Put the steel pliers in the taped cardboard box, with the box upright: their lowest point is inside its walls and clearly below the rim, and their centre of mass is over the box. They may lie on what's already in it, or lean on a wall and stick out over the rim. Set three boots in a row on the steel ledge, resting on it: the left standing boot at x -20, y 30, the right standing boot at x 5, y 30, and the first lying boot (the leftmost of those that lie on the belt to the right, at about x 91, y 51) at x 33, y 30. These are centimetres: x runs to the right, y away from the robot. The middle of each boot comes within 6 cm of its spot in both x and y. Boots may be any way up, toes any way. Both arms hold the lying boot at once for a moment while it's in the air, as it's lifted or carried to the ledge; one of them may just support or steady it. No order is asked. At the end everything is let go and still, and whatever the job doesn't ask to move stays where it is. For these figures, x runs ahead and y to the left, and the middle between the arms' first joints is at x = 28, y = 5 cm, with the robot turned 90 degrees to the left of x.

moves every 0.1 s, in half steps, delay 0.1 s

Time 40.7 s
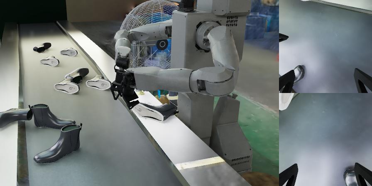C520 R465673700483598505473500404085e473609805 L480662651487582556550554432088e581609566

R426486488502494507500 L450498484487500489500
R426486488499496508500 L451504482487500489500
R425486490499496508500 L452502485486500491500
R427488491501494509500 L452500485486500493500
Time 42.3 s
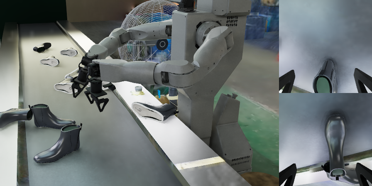C520 R405667694463593504488499401088e467605791 L443662634494598517560517421088e545607582

R428492489501494509500 L453500483483496507500
R428492489501496509500e496510464 L453502483483496507500
R429496489500496506500e497512463 L454504481483496505500
R433502486500494506500 L453502483483496505500
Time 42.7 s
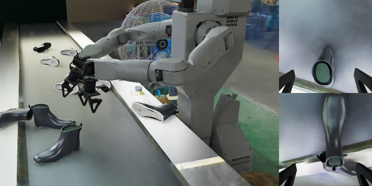C520 R389665693457590503491499400088e466604785 L433663630490599504561509421088e539606586

R439508493502494505500 L456500486483496505500
R448502492502496505500 L462500488487496506500
R457496489 L469500491490496505500
R464494489501498504500 L478502490491498501500
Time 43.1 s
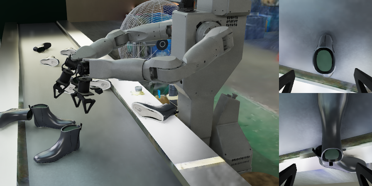C520 R379667692454589502494500400088e465605779 L426663627487599495563504422088e534605590

R471496492 L484502490493498502500
R479498494501496503500 L487502495
R482500496 L491502497496498501500
R484498496 L491502497
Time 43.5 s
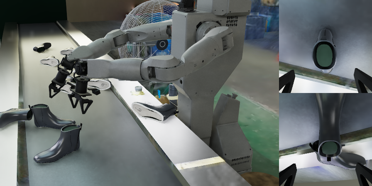C520 R372666691452588502496500400088e464604775 L422663625486599491564502423088e531604592

R485498495499498502500 L491500497496500501500
R488498493 L493502495
R489500496 L494502494496498501500
R491500497 L495502496
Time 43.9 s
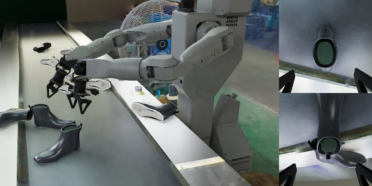C520 R369665691451587501496499400088e464604773 L421663625485598489564501423088e530604593

R495500496
R499498496
R499498496
hold
